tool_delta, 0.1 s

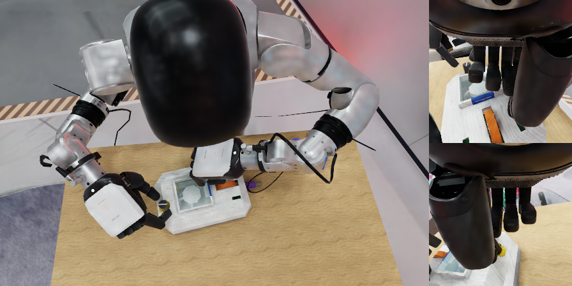R -125 616 112, 50 82 26, 53 -5 -85, 33, tips 4 91 209, -10 171 199, -14 78 131, -32 80 122, -51 87 115. L -3 640 206, 12 94 33, 96 -3 -27, 5, tips -59 -108 196, -68 -152 184, -50 -79 119, -66 -79 108, -83 -84 96. Camera 895, 0 92 40, 100 0 0

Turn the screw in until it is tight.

R502500499512502483508t500500500i500499500m500500500r500500500 L502506506498502499499i500500500r500500500l500500500
